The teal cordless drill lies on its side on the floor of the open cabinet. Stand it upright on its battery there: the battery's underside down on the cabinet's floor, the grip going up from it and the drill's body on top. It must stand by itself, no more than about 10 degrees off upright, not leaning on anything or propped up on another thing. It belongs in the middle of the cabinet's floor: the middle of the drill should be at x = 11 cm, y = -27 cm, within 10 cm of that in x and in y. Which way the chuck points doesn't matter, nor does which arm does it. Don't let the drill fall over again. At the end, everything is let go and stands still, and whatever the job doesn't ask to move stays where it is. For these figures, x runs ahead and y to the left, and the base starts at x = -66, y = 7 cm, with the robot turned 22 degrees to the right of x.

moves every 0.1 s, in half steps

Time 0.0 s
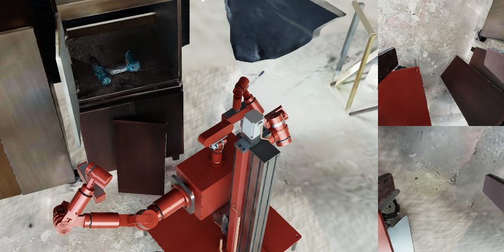C550 R564999733500600501579499562094e608999724 L400999584485596524446472579094e381998532 E502513

B500500502 E665500
R499502494 E665500
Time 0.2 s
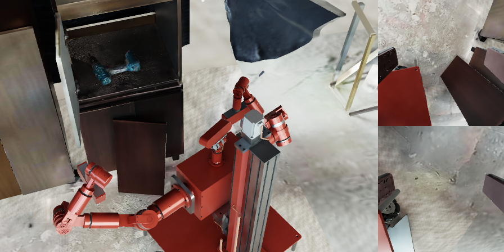C550 R564999733500600501579499562094e608999724 L400999584486596524446472579094e381998532 E515513

R499502496 E618500
E548500
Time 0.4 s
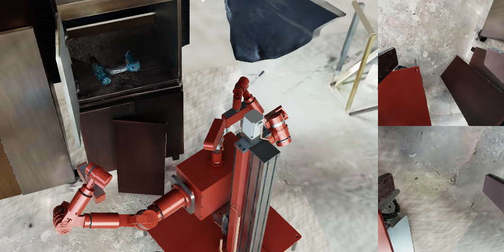C550 R564999733500600501579499562094e608999724 L400999584486596524446472579094e381998532 E532513

R499502496 E509500
R499502496
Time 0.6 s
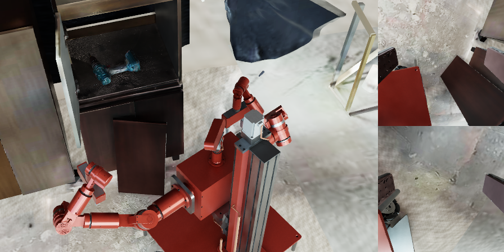C550 R564999733500600501579499562094e608999724 L400999584486596524446472579094e381998532 E533513

hold
B501495496
B502491491
B503486487
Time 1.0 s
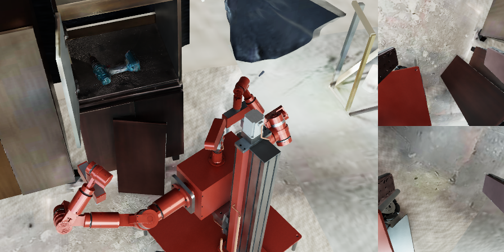C550 R566999733500600501579499562094e609999724 L401999585486596524446472580094e381998534 E533513

B504483486
B504482485
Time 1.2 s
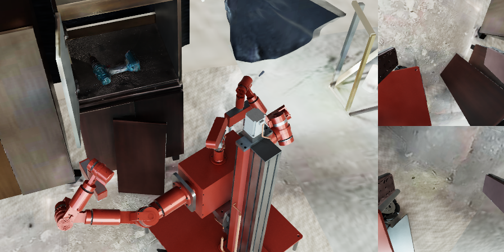C550 R569999735500600501580499560094e613999725 L402999589486596525448472580094e382998538 E533513

B504482485
B504482484
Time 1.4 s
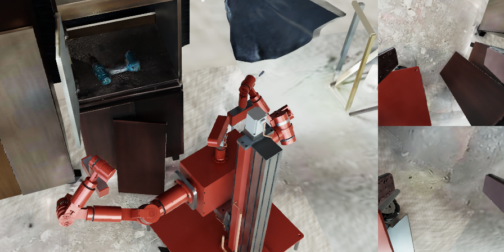C550 R572999736500600501580499559094e615999726 L403999592486596525449472581094e382998541 E533513

B504483484
B505483484
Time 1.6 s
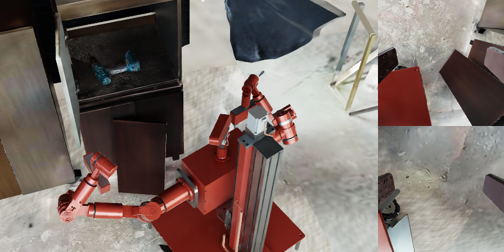C550 R577999738500600501582499558094e620999726 L405999597487596525450472582094e383998546 E533513

B505483485
B505483485
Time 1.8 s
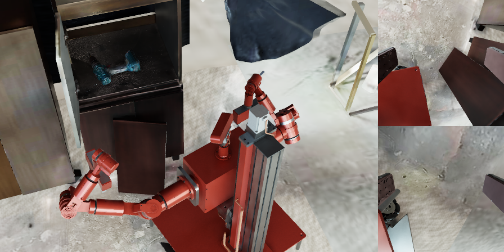C550 R580999739500600501582499557094e623999727 L406999601487596525452472583094e384998551 E533513

B504482485
B504482484
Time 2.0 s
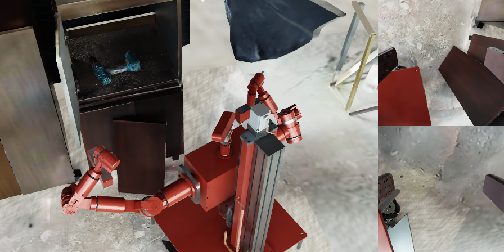C550 R584999740501600501583499555094e627999728 L408999605488596525453472584094e385998555 E533513

B504482484
B504482484
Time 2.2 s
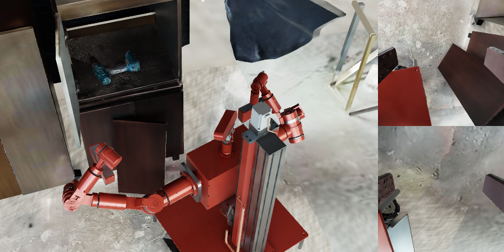C550 R588999741501600501584499554094e630999728 L410999609488596526454472584094e386998559 E533513

B504483484
B504483485
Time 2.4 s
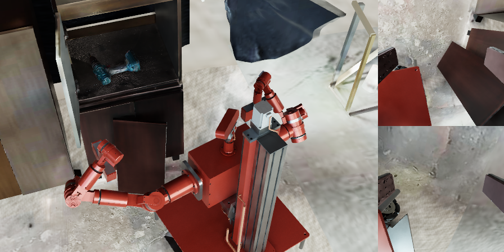C550 R591999742501600501585499553094e633999729 L411999612488596526455472585094e387998563 E533513

B504483485
B505483485
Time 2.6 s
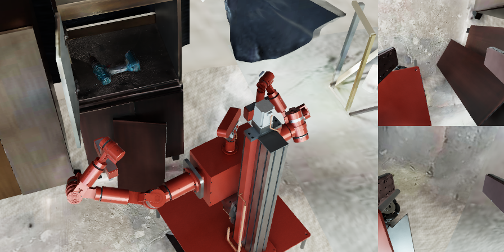C550 R595999743501600501586499551094e638999729 L413999617489596526457472586094e388998568 E533513

B505482485
B505482484
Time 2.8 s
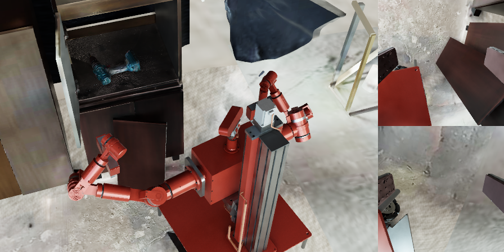C550 R599999745501600501587499550094e641999729 L415999621489596526458472586094e389998572 E533513

B504482484
B504482484
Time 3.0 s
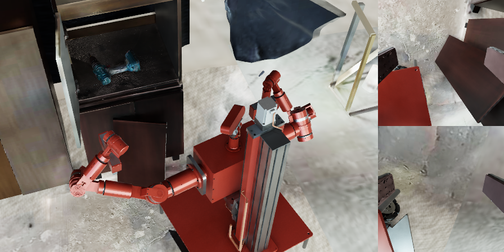C550 R602999745501600501587499549094e644999730 L417999624489596526459472587094e390998575 E533513

B504483484
B504483485
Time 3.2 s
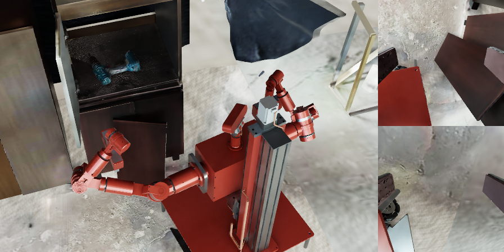C550 R607999746501600501588499547094e648999730 L419999629490596526461472588094e391998581 E533513

B504483485
B505483484
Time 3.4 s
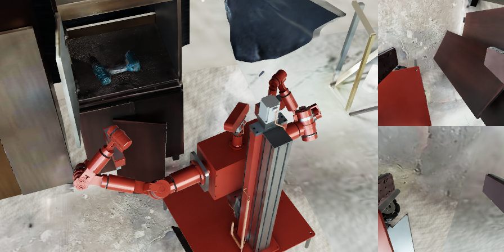C550 R611999747501600501589499546094e652999730 L421999632490596527462472588094e393998585 E533513

B505483484
B505482484
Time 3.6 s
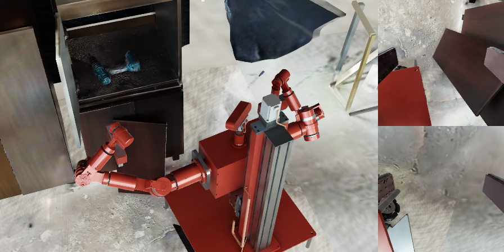C550 R615999748501600501590499544094e656999730 L423999636491596527464472589094e394998589 E533513

B504482484
B504482485
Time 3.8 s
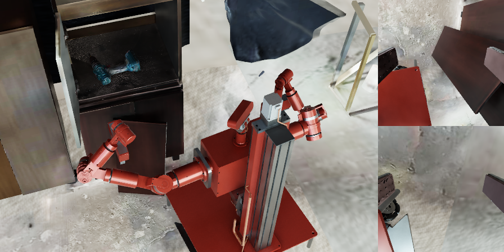C550 R619999749501600501590499543094e659999730 L425999640491596527465472589094e395998593 E533513

B504483485
B504483485
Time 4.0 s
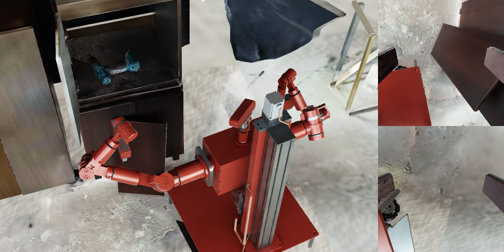C550 R622999750501600501591499542094e663999731 L428999644492596527466472590094e397998598 E533513

B504483484
B504483484
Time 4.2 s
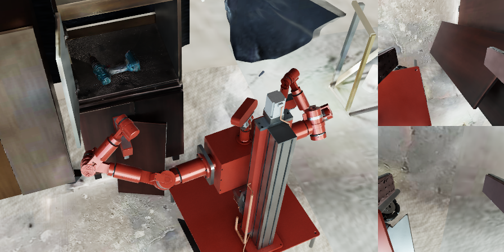C550 R626999750501600501592499540094e666999731 L430999647492596527468472590094e398998602 E533513

B504482484
B504482484
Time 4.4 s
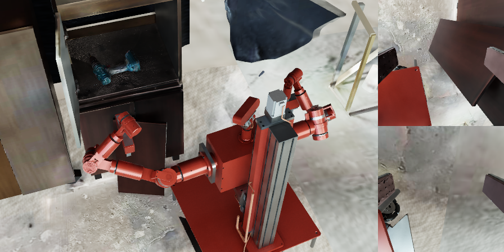C550 R630999751501600501592499539094e670999730 L432999651492596527469472591094e400998606 E533513

B504482485
B503482485
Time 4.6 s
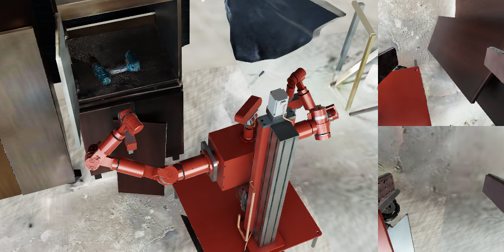C550 R634999751501600501593499537094e674999730 L435999655493596527471472591094e402998610 E533513

B503482485
B503482484
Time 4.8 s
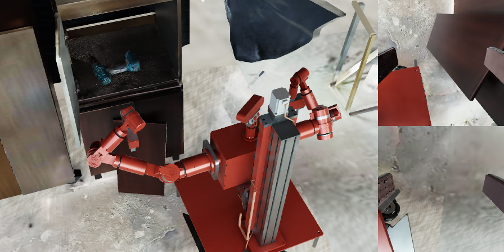C550 R638999752501600501593499536094e677999730 L437999658493596527472472592094e404998614 E533513

B503482484
B503483484
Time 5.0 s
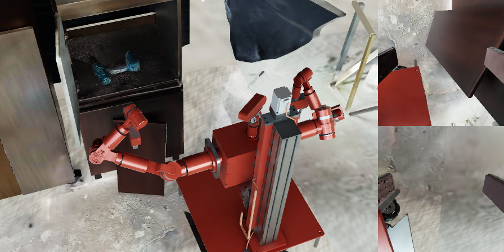C550 R642999752501600501594499534094e681999730 L440999662494596528473472592094e405998618 E533513

B503483484
B503483485
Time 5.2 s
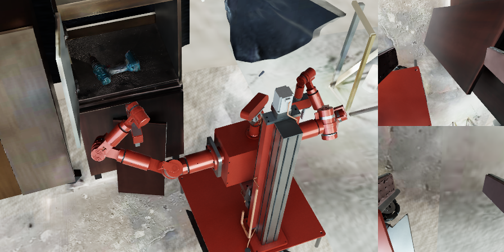C550 R646999752501600501594499533094e684999730 L442999665494596528475472593094e407998622 E533513

B503482485
B503482485
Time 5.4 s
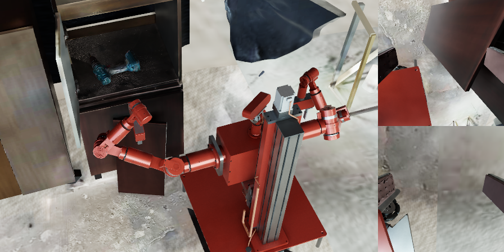C550 R649999752501600501595499532094e687999729 L444999668495596528476472593094e409998625 E533513

B503482485
B504482484
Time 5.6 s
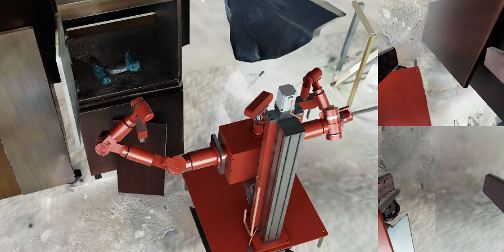C550 R654999753501600500595499530094e692999729 L448999672495596528478472593094e411998630 E533513

B504482484
B504482484
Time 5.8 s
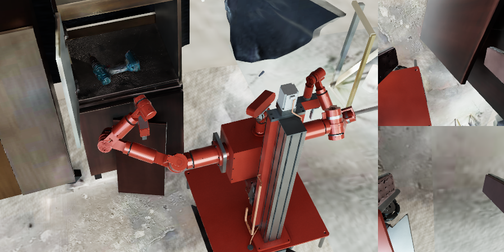C550 R657999753501600500596499529094e694999728 L450999674495596528479472594094e413998633 E533513

B503483484
B503483485
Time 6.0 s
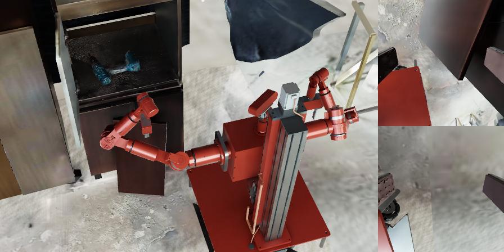C550 R662999753501600500596499527094e699999728 L453999679496596528481472594094e415998638 E533513

B503483485
B503482485
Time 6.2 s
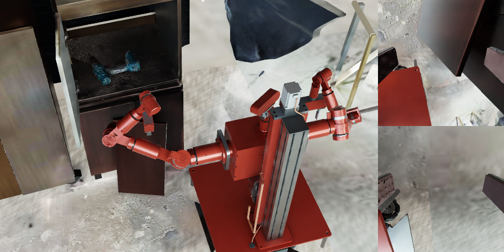C550 R666999753501600500597499526094e702999727 L456999682496596528482472594094e418998641 E533513

B503482485
B503482484
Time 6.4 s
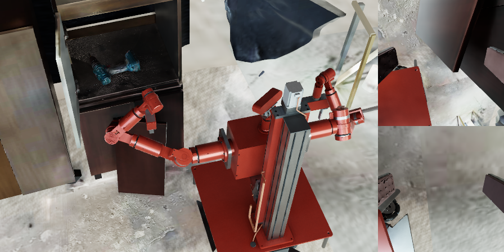C550 R670999753501600500597499524094e706999726 L459999685497596528484472595094e420998645 E533513

B502487489
B502492493
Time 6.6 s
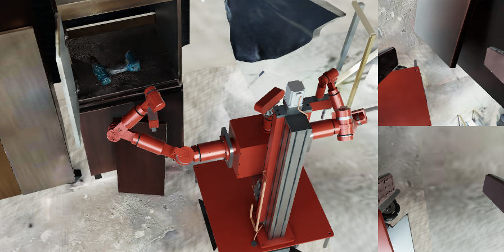C550 R673999752501600500597499523094e709999726 L461999687497596528485472595094e422998648 E533513

hold
hold
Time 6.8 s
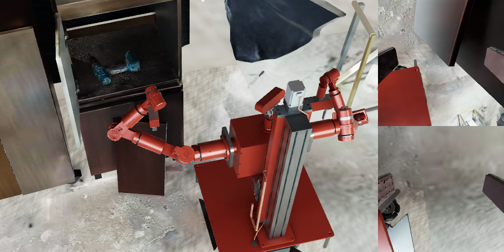C550 R674999752501600500597499522094e709999726 L462999688497596528485472595094e422998649 E533513

hold
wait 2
L499476501503498500500
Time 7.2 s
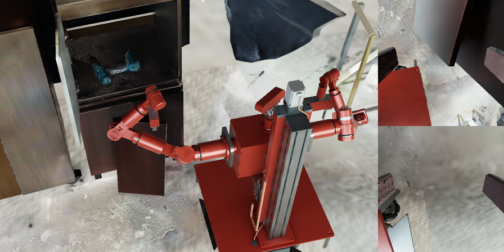C550 R674999752501600500597499522094e710999726 L462999688497596528485471595094e423997650 E533513

L499452501
L493424510506498500500
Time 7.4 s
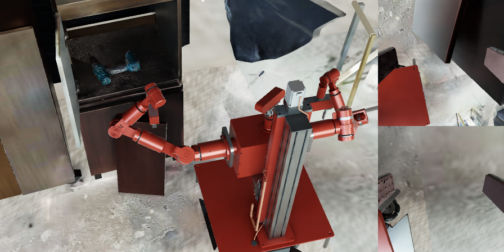C550 R674999752501600500597499522094e710999726 L461999688497596529485471594094e423994650 E533513

L484404518508496500500e519432488
L474406531510494499500e519436482
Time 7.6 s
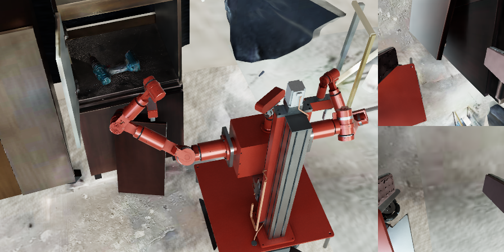C550 R674999752501600500597499522094e710999726 L459999691497595532483467593094e426986650 E533513

L465412539513492499500
L455426548511492500500
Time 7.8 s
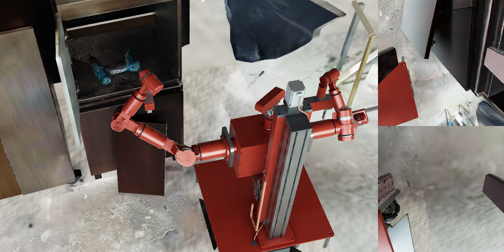C550 R674999752501600500597499522094e710999726 L455997696496593537480463591094e428981650 E533513

L448436558511492500500
L440452565510492499500
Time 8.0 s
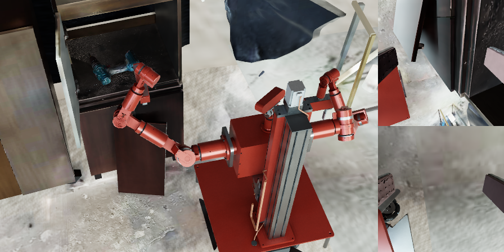C550 R674999752501600500597499522094e709999726 L448990703495591540478460589094e430979652 E533513

L435464571510494499500e511482503
L433476572508494500500e508488503
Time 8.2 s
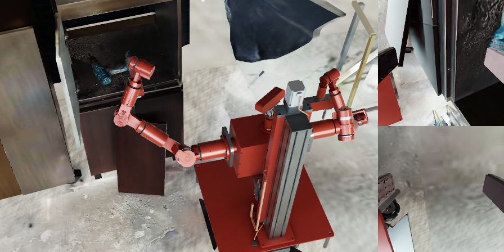C550 R674999752501600500597499522094e709999726 L443988709495590542477458588094e431977653 E533513

L432482573510492499500
L432492576510492499500
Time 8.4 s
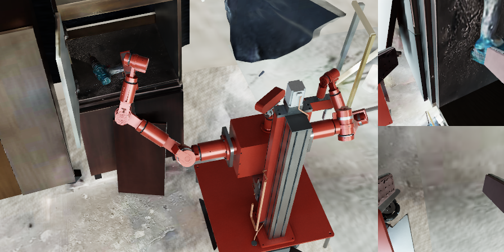C550 R674999752501600500597499522094e709999726 L434985719494588547474453584094e432976655 E533513

L429498576508492500500
L430504575508494500500
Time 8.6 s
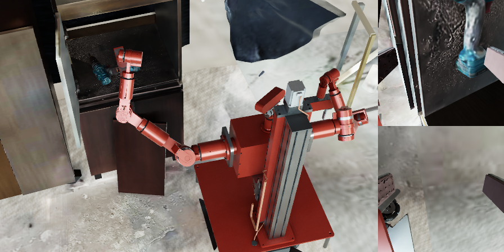C550 R674999752501600500597499522094e709999726 L426985727492586550472450582094e433976657 E533513

L430508575510494499500
L442510564507494499500
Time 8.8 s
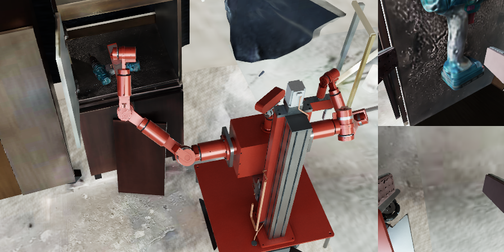C550 R674999752501600500597499522094e709999726 L419986735492585553470448580094e434976660 E533513

L455510551506496500500
L468508536506498500500
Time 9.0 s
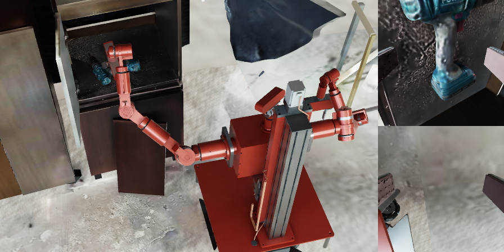C550 R674999752501600500597499522094e709999726 L414987740491583554469446578094e435976662 E533513

L480506522
L490504510
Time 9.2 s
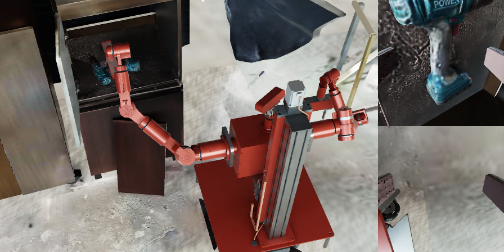C550 R674999752501600500597499522094e709999726 L412987742491583555469445578094e436976663 E533513

hold
hold
